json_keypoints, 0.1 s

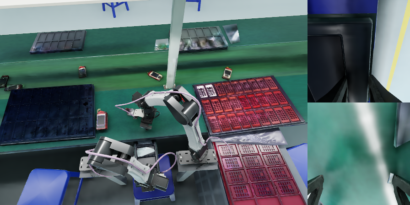R 228 -10 17, -9 2 -100, 95 -30 -9, 89. L -94 11 -57, 1 1 -100, -100 -5 -1, 26. Camera -197 -23 938, 53 -2 -85, -6 -100 -1
{"right": {"points": [238.5, -12.3, 136.8, 175.8, 6.0, 22.3, 279.8, -26.5, 12.4]}, "left": {"points": [-95.1, 10.2, 62.9, -117.0, 10.2, -57.3, -71.3, 12.7, -56.9]}}

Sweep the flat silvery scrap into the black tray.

{"right": {"points": [223.8, -12.4, 135.9, 152.1, 5.7, 26.6, 255.9, -24.2, 8.5]}, "left": {"points": [-96.9, 12.3, 64.1, -106.2, 11.8, -56.0, -86.3, 13.0, -55.9]}}
